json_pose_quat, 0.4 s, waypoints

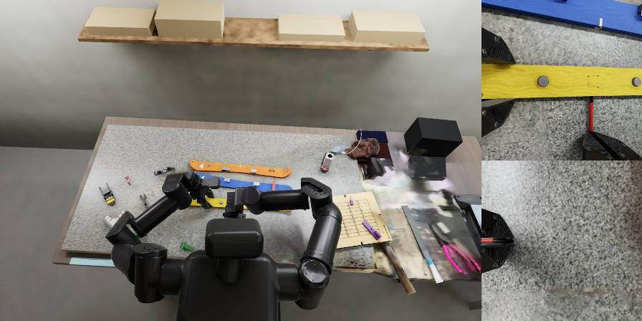R 333 12 17, 8 -1 -100, 2 100 -1, 6. L 429 137 18, 0 -34 -94, -100 2 -1, 44. Camera -151 -37 1344, 53 2 -85, 5 -100 0
{"right": {"position": [0.333, 0.012, 0.017], "rotation": [0.041, 0.010, 0.999, -0.003], "gripper": 0.006}, "left": {"position": [0.429, 0.137, 0.018], "rotation": [0.120, 0.688, -0.705, 0.123], "gripper": 0.044}}

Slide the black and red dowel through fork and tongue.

{"right": {"position": [0.344, 0.012, 0.019], "rotation": [0.043, 0.010, 0.999, -0.001], "gripper": 0.000}, "left": {"position": [0.429, 0.138, 0.018], "gripper": 0.000}}
